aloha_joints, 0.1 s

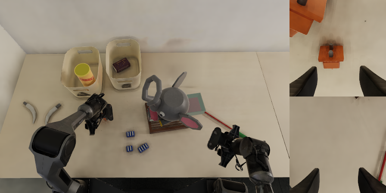R joints -9 55 -30 9 56 -80, 165 -296 129, 22 6 -97, 88 -43 18, 46. L joints -19 108 -59 25 58 49, 287 285 54, -5 39 -92, -99 -15 -1, 52. Camera 21 8 915, 42 1 -91, 0 -100 -1
[-0.337, 1.877, -1.026, 0.435, 1.011, 0.850, 0.54, -0.152, 0.968, -0.529, 0.157, 0.981, -1.396, 0.48]

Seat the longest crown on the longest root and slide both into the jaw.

[-0.347, 1.828, -1.019, 0.426, 1.014, 0.894, 0.55, -0.022, 0.866, -0.486, 0.233, 1.009, -1.367, 0.49]
